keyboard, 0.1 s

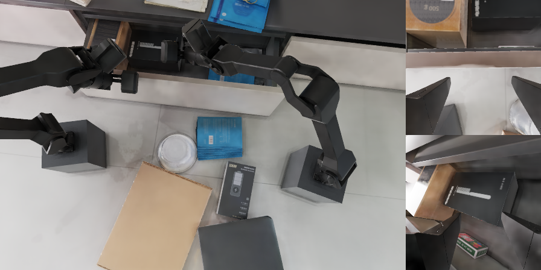R -74 762 465, -58 64 50, 81 52 27, 51. L -267 738 344, 3 93 36, 99 1 -11, 78. Camera 970, 1 97 23, 100 -1 0

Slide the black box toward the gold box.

R> d8 r17 s13 x1 L> x1
